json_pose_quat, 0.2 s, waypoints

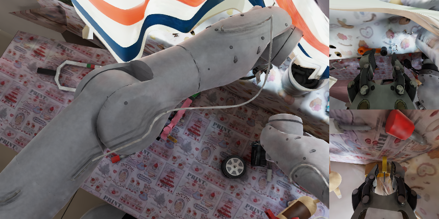R 473 -243 30, 18 -47 -87, 93 38 -1, 33. L 575 14 184, 17 0 -99, -11 -99 -2, 41. Camera 202 52 1030, 20 11 -97, 46 -89 0
{"right": {"position": [0.473, -0.243, 0.030], "rotation": [0.211, 0.538, 0.802, -0.149], "gripper": 0.033}, "left": {"position": [0.575, 0.014, 0.184], "rotation": [0.004, -0.995, 0.053, -0.084], "gripper": 0.041}}

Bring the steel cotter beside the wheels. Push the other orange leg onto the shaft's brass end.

{"right": {"rotation": [0.212, 0.538, 0.802, -0.148], "gripper": 0.034}, "left": {"position": [0.576, 0.014, 0.177], "rotation": [0.002, -0.995, 0.051, -0.083]}}
